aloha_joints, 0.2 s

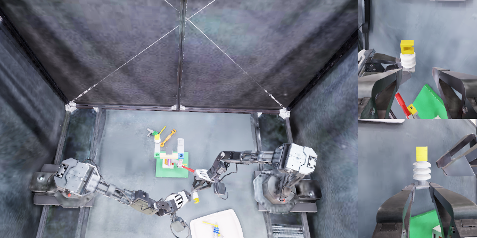R joints -22 7 44 -101 -47 -9, -15 -84 77, -55 54 -64, -3 75 67, 18. L joints -17 19 17 59 31 1, -50 -48 94, 28 -63 -72, -31 65 -69, 42. Camera -214 17 1256, 43 -1 -90, 2 -100 3
[-0.292, 0.337, 0.301, 1.035, 0.549, 0.024, 0.71, -0.388, 0.126, 0.774, -1.769, -0.823, -0.153, 0.31]

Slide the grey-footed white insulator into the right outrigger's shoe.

[-0.292, 0.342, 0.278, 1.077, 0.526, -0.008, 0.71, -0.388, 0.127, 0.774, -1.768, -0.823, -0.153, 0.00]
